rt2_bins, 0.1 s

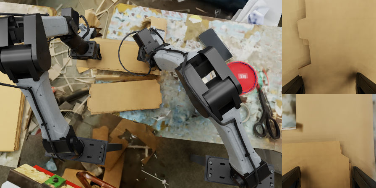R 422 70 50, 46 17 -87, -2 -98 -20, 60. L 377 315 50, 1 -19 -98, 2 -98 19, 61. Camera 51 -1 868, 22 10 -97, 14 -99 -7

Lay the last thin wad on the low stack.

0 130 124 135 126 128 127 99 127 130 134 128 129 129 99
